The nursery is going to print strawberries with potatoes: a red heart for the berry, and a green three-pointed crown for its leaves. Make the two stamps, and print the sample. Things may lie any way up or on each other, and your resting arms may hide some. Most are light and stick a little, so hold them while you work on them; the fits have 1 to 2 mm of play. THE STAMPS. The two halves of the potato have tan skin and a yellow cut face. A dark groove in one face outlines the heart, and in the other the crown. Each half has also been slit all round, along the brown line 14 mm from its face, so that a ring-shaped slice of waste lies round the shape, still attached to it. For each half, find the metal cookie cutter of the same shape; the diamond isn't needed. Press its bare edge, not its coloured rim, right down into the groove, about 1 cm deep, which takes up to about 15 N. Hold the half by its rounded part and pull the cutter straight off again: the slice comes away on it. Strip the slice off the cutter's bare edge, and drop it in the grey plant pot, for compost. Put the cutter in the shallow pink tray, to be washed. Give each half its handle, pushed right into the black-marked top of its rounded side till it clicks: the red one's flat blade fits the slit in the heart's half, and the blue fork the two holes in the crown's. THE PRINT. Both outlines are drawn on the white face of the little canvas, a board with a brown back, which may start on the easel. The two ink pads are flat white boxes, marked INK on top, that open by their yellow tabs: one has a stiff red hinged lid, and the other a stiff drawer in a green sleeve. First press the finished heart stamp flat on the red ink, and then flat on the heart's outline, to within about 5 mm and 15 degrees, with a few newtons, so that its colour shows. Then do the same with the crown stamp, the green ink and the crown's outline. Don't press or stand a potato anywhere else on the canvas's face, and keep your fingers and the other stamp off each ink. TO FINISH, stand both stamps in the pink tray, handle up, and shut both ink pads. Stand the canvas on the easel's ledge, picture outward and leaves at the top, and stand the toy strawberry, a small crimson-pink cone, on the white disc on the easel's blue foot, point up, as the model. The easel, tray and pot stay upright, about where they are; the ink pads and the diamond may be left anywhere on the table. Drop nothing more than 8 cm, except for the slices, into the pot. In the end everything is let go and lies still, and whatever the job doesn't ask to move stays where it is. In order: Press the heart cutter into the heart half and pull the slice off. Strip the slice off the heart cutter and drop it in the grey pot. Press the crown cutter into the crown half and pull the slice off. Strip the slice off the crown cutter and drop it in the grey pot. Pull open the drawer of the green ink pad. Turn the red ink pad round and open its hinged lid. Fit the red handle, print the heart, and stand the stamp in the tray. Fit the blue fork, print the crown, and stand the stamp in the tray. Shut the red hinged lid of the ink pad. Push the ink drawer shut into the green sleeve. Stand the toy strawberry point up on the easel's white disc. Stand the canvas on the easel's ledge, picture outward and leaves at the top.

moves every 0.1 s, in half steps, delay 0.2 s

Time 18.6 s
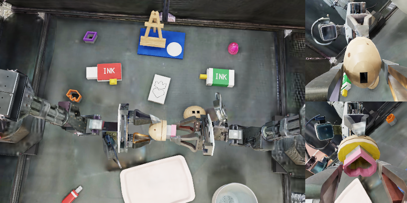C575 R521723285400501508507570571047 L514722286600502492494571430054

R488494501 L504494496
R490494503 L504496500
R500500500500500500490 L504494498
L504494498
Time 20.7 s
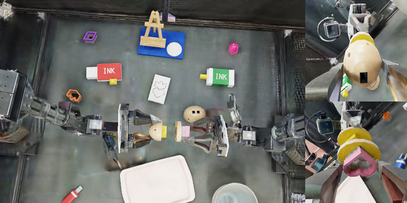C575 R530724284400502508507569572047 L514721286600501492494571430054

R508496497
R506494498
R506496498
R504498500
hold
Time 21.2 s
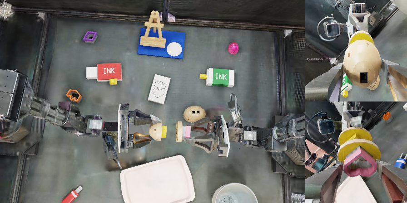C575 R531723284400502508507569572047 L514721286600501492494571430054

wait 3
L500514496493502515490
L497528492486502527490
L493536490482502535490
L487538491483500539490
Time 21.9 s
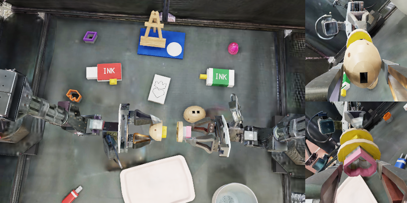C575 R531723284400501508507569572047 L514722286600503492492570429054

L479540489483500541490
L475538490483498541490
L467538492483496543490
L461540493483496545490
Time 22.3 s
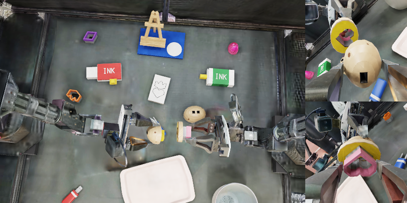C575 R531723284400501508507570572047 L511728284596527490476557421054

L453542493481492549490
L447546492482490555490
L447544492482490559490
L449538492482488559490
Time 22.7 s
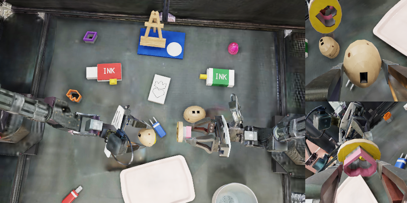C575 R531723284400501508507570572047 L504735283585552489465539415053

L458534495488486555490
L464528497492486551490
L472520496495484544490
L476518498499484542490
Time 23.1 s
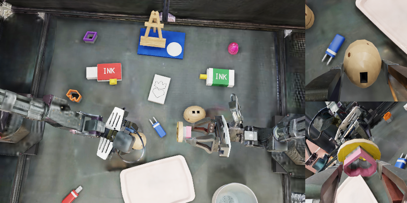C575 R531723284400501508507570572047 L496742281563577488463517408053

L480516497501484542490
L480516499501484544490
L476510502501482546490
L474506500503480548490
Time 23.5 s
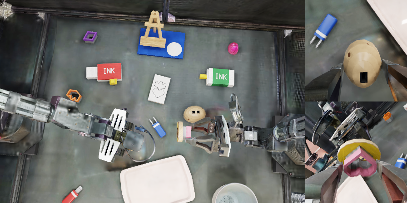C575 R531723284400501508507570572047 L491743281543590492471506404053

L470500502505476548490
L466494502508476550490
L474512502507482540490
L480534503506488530490
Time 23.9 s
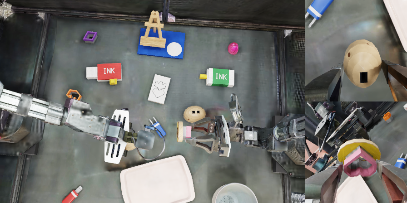C575 R531723284400501508507570572047 L487743281518598498484501401053

L486544505503492518490
L492542503503496512490
L496538502502498506490
L498538502
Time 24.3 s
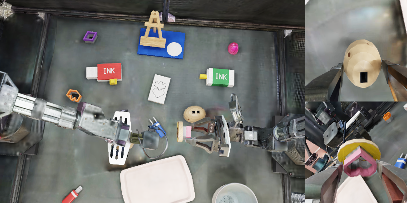C575 R531723284400501508507570572047 L484747281503600501491501400053

L496528502
L492518503
L488514505
L488514505500500506490
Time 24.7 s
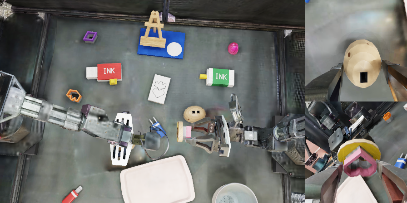C575 R531723284400501508507570572047 L485750281503600501491501400053

L492508505
L494506502
L496502502
L496502502
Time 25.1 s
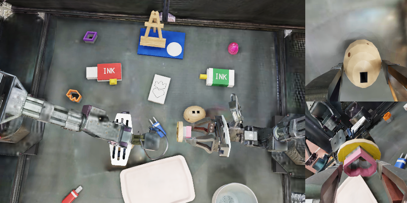C575 R531723284400501508507570572047 L484752281502600501492502400053

hold
hold
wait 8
L500500502502500500514
L500500500500500500513
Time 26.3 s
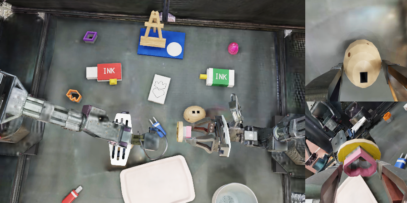C575 R531723284400501508507570572047 L483752281501600501491501400053

L500498500500500500511
hold
hold
hold
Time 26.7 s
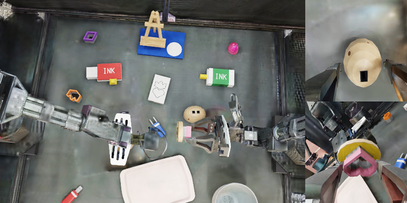C575 R531723284400501508507570572047 L483752281500600502491502400064

L504498500
R486480535491500511490 L506480498
R473458568481500521490 L512458497500498496500
R473446600478502528490 L523432506501498490500
R477442606480500529490 L529414516501500484500
R491448603484496527490 L549420537502500472500
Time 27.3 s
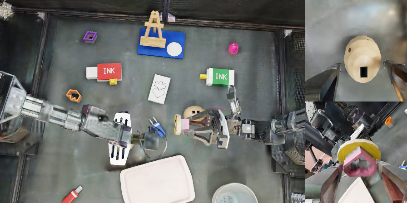C575 R529719291400495508502576565047 L483749281500600502491502400065

R503450602488494523490 L568430551503500464500
R515456597491496519490 L574440559505502460500
R520462589493494517490 L574442557507502459500
R519472567497494512490 L572436559509502459500
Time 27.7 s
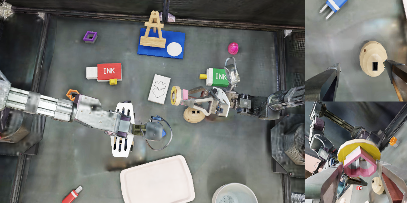C575 R528711310402482509490583555047 L490738288514599504492505400065

R518478549499496510490 L571432563511502457500
R508488528 L574420575513504453500
R501490510 L576412585516502449500
R496494502 L566414586519502453500
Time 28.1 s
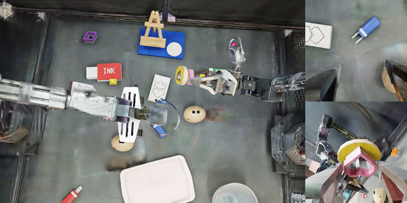C575 R532707322403476508483584552047 L501730298536593508493512401065

R496494502 L556420580519502455500
R498494504 L545428573519504461500
R498492502 L537434568521504462500
R498494502 L530438562520504465500
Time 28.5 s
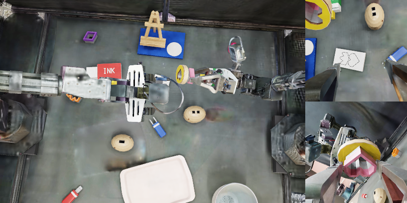C575 R532707322403475507483584552047 L511719311557581516496522403065

L528442558518506465500
L526446550518510467500
L524448548516512467500
L518456533516514467500
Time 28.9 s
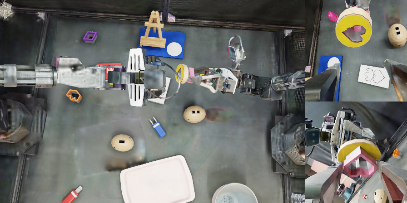C575 R532706322404475507482583552047 L518709324574563523499535406065

L514458525514516467500
L509464511512520469500
L504472502510524471500
L497480488508528475500
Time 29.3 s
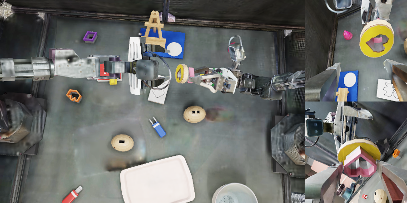C575 R532706322404475507482583552047 L520703331586547521498543410065

L492486478506530477500
L490490473503530482500
L490494469499530484500
L502502474497522490500
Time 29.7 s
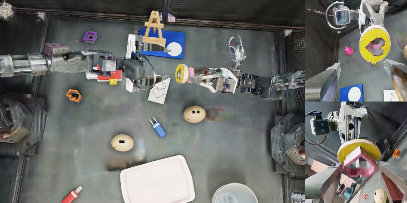C575 R532706322404475507482583552047 L520701330593535510492548413065

L519506479498514494500
L527514480498510498500
L533508484498510496500
L527500486498508496500
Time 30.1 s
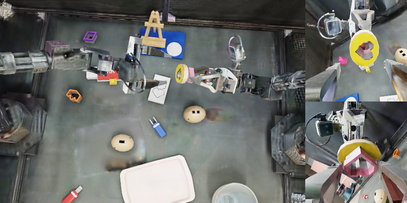C575 R532706322404475507482583552047 L520702326595530497483548414065

L517494487498506496500
L511492489
L509490489
L509490489
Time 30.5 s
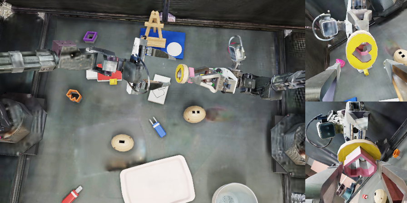C575 R532706322404475507482583552047 L523704325595529494480548414065

L509490491
L507492491
L506496496
hold
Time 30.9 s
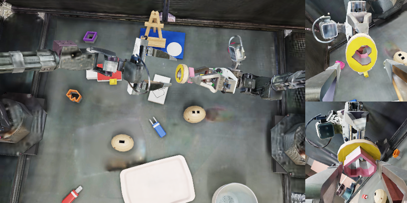C575 R532706322404475507482583552047 L523703324596529494480548414065

hold
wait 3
L508502499502500500500
L516504501504502500500
L520506501
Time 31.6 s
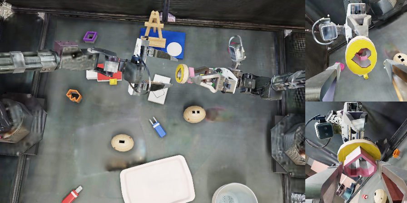C575 R532706322404475507482583552047 L524703324596528493480547414065

L520508501
L516508499
L514506499
L514504499
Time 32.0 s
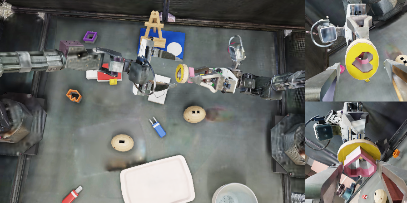C575 R532706322404474507482583552047 L527704324596528492479548415065

L516504499
L510504499
L504502502
hold
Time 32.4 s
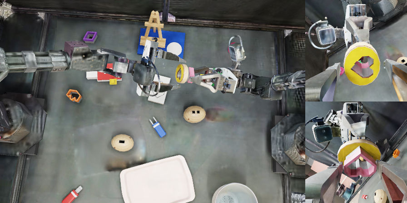C575 R532706322404474507482583552047 L530704323596528492479548415065

L500502504
hold
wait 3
L500500498500500500460
L500500500502500500460
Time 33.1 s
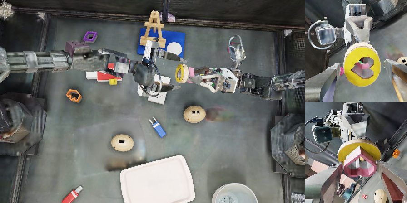C575 R532706322404474507482583552047 L530705323596528492479549415065

L500500500500500500460
L498500502500500500460
L498502502500500500460
hold
